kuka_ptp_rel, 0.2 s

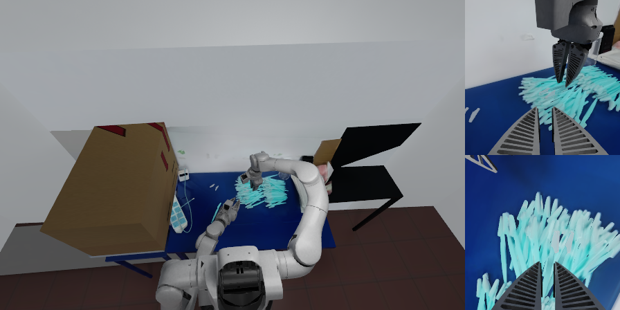R joints 34 -31 -129 -88 31 -26 56, 546 -158 61, 2 1 -100, 95 32 2, 19. L joints 94 11 28 -146 3 61 -1, 447 -35 101, 75 -42 -51, -49 -87 0, 20. Camera -129 22 1303, 61 -4 -79, -8 -100 -1

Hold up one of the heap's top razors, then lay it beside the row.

R: PTP_REL {A1 -0.50, A2 0.04, A3 0.59, A4 1.08, A5 1.56, A6 -2.53, A7 -0.24}
R: GRIP(19.4)
L: PTP_REL {A1 0.08, A2 -0.15, A3 0.86, A4 0.01, A5 0.28, A6 -0.04, A7 0.48}
L: GRIP(22.4)
